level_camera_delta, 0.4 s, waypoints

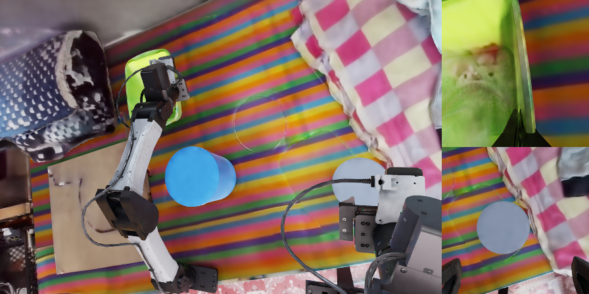R 81 565 -33, 3 89 46, 100 -2 -3, 98. L -458 793 323, -27 76 60, 96 23 15, 2. Camera 871, -35 93 13, 94 35 0

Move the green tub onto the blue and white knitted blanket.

R500500500 L495529494494497502498
